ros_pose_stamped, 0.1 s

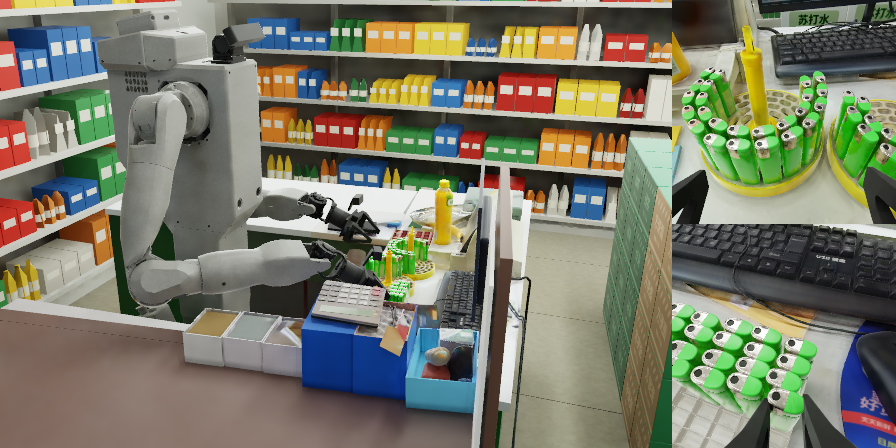R 580 -84 79, 78 31 -54, 37 -93 1, 18. L 445 238 119, 93 -1 -36, -2 -100 -2, 89. Camera 1004 -1660 877, -32 88 -34, 94 34 0
right_pose: {position: {x: 0.5799, y: -0.0841, z: 0.0793}, orientation: {x: -0.863, y: -0.167, z: -0.469, w: 0.088}}
right_gripper: {position: 0.0183}
left_pose: {position: {x: 0.4452, y: 0.2380, z: 0.1192}, orientation: {x: -0.826, y: 0.011, z: -0.564, w: 0.002}}
left_gripper: {position: 0.0889}

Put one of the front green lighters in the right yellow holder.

right_pose: {position: {x: 0.5791, y: -0.0822, z: 0.0808}, orientation: {x: -0.862, y: -0.170, z: -0.469, w: 0.091}}
right_gripper: {position: 0.0107}
